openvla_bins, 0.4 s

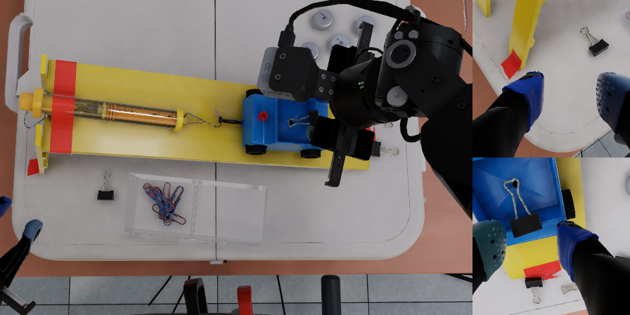R 96 -48 562, -23 8 97, 24 -96 14, 31. L -239 66 547, 43 -49 76, 82 56 -11, 37. Camera 638, -2 -16 -99

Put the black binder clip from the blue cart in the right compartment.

127 128 130 129 127 128 0 128 128 128 128 128 128 94
